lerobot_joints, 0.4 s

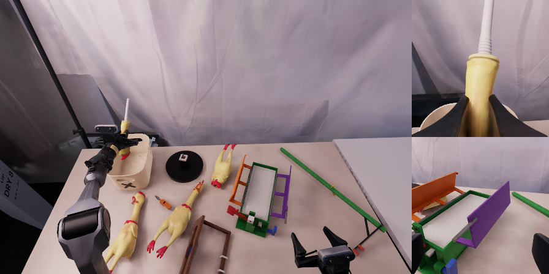R joints 3 1 0 13 18 -15, 179 -270 198, 97 12 -21, 13 -99 3, 100. L joints 14 120 -89 75 -20 -68, 598 390 262, 96 -6 -26, -7 -100 -1, 18. Camera -63 51 894, 70 -1 -71, -3 -100 -2
{"right_j1.pos": 3.4, "right_j2.pos": 1.2, "right_j3.pos": -0.3, "right_j4.pos": 12.7, "right_j5.pos": 17.6, "right_j6.pos": -14.6, "right_grip.pos": 100, "left_j1.pos": 13.6, "left_j2.pos": 119.8, "left_j3.pos": -88.9, "left_j4.pos": 74.7, "left_j5.pos": -19.8, "left_j6.pos": -68.5, "left_grip.pos": 18}

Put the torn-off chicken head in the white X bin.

{"right_j1.pos": 3.4, "right_j2.pos": 1.2, "right_j3.pos": -0.3, "right_j4.pos": 12.7, "right_j5.pos": 17.6, "right_j6.pos": -14.6, "right_grip.pos": 100, "left_j1.pos": 16.1, "left_j2.pos": 121.0, "left_j3.pos": -83.4, "left_j4.pos": 60.8, "left_j5.pos": -22.3, "left_j6.pos": -49.7, "left_grip.pos": 0}
